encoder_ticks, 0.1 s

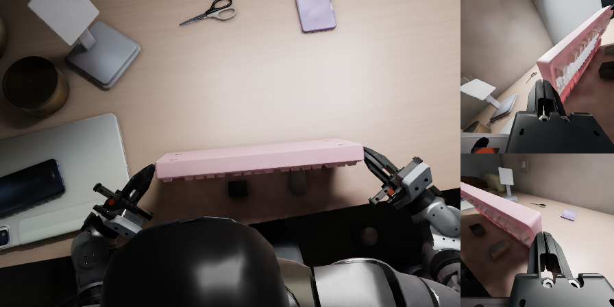R joints 19 -61 28 29 75 -62 51, 186 -283 105, 85 50 -14, 51 -85 10, 0. L joints 9 14 10 15 6 -61 -43, 218 98 106, 69 -72 7, -57 -61 -55, 0. Camera 86 -22 735, 22 -4 -98, -17 -99 0
2262,1356,2369,2378,2900,1346,2627,0,2149,2209,2163,2223,2122,1350,1557,0

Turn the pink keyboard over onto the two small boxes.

2334,1331,2395,2334,2875,1344,2636,0,2233,2206,2139,2192,2122,1339,1530,0
